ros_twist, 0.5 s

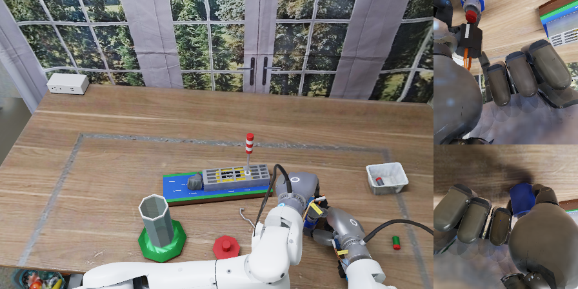R 466 -275 14, 32 43 -85, -79 61 1, 33, tips -59 -141 232, -58 -187 233, -27 -144 133, -6 -146 124, 10 -148 125. L 470 -275 122, 9 -41 -91, 98 19 0, 34, tips -64 142 223, -63 187 224, -29 150 123, -9 152 120, 9 156 115. Camera 20 -27 878, 65 1 -76, 2 -100 0

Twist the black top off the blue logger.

right_twist: {linear: {x: 0.000, y: -0.001, z: 0.000}, angular: {x: 0.00, y: 0.00, z: 0.00}}
right_gripper: {position: 0.054}
right_thumb: {thumb_x: -0.009, thumb_y: 0.016, thumb_z: 0.003}
right_index: {index_x: -0.007, index_y: -0.015, index_z: 0.002}
right_middle: {middle_x: 0.000, middle_y: 0.000, middle_z: 0.000}
right_ring: {ring_x: 0.000, ring_y: 0.000, ring_z: 0.000}
right_little: {little_x: 0.000, little_y: 0.000, little_z: 0.000}
left_twist: {linear: {x: -0.009, y: 0.052, z: 0.004}, angular: {x: 0.00, y: 0.00, z: 0.00}}
left_gripper: {position: 0.000}
left_thumb: {thumb_x: 0.000, thumb_y: 0.000, thumb_z: 0.000}
left_index: {index_x: 0.000, index_y: 0.000, index_z: 0.000}
left_middle: {middle_x: 0.000, middle_y: 0.000, middle_z: 0.000}
left_ring: {ring_x: 0.000, ring_y: 0.000, ring_z: 0.000}
left_little: {little_x: 0.000, little_y: 0.000, little_z: 0.000}
